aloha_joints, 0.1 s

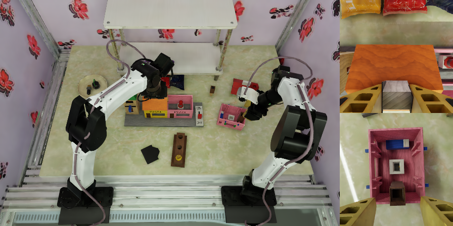R joints -16 99 74 -65 -25 -89, 318 -324 113, 12 41 -90, 96 -29 0, 43. L joints -39 116 103 -61 -10 -35, 379 49 139, 33 -2 -94, -2 -100 1, 24. Camera -166 -4 952, 49 -1 -87, -1 -100 0
[-0.679, 2.029, 1.806, -1.057, -0.176, -0.608, 0.26, -0.278, 1.730, 1.295, -1.127, -0.442, -1.551, 0.47]

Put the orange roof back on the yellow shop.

[-0.680, 2.029, 1.801, -1.051, -0.178, -0.608, 0.00, -0.278, 1.730, 1.295, -1.127, -0.442, -1.551, 0.45]
